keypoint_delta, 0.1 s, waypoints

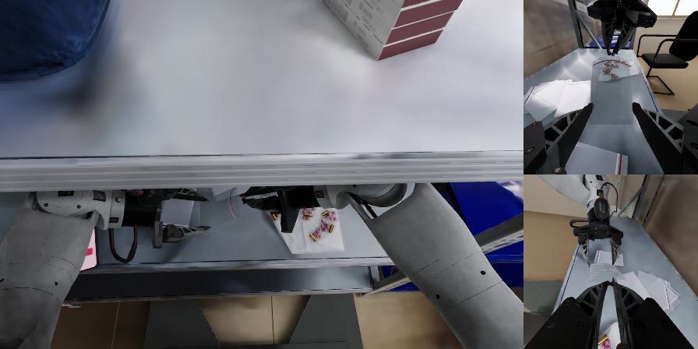R -17 569 246, -82 57 10, 4 -12 99, 13. L -106 626 236, 88 45 13, 15 -1 -99, 67. Camera 668, 2 88 47, 100 -3 0

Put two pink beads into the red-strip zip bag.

R490505502499499504499500495 L500500499498500514502500488
